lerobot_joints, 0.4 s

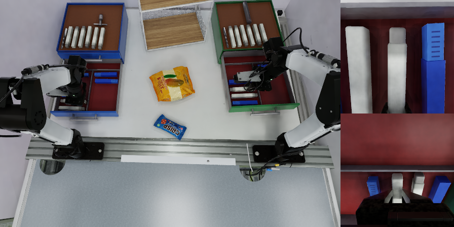R joints 10 95 60 -52 -18 -83, 274 -300 71, -2 31 -95, -100 -7 0, 15. L joints -1 88 40 -42 -17 -91, 221 444 31, 1 30 -95, 100 -2 0, 15. Camera -162 28 898, 35 1 -94, 1 -100 0
{"right_j1.pos": 9.7, "right_j2.pos": 94.7, "right_j3.pos": 59.5, "right_j4.pos": -52.0, "right_j5.pos": -17.9, "right_j6.pos": -83.5, "right_grip.pos": 16, "left_j1.pos": -1.5, "left_j2.pos": 87.6, "left_j3.pos": 40.2, "left_j4.pos": -42.5, "left_j5.pos": -16.8, "left_j6.pos": -90.7, "left_grip.pos": 16}

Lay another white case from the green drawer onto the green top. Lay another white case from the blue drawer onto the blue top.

{"right_j1.pos": 8.4, "right_j2.pos": 92.1, "right_j3.pos": 72.8, "right_j4.pos": -66.5, "right_j5.pos": -17.3, "right_j6.pos": -78.9, "right_grip.pos": 0, "left_j1.pos": -1.5, "left_j2.pos": 79.2, "left_j3.pos": 50.2, "left_j4.pos": -59.2, "left_j5.pos": -17.0, "left_j6.pos": -85.3, "left_grip.pos": 0}
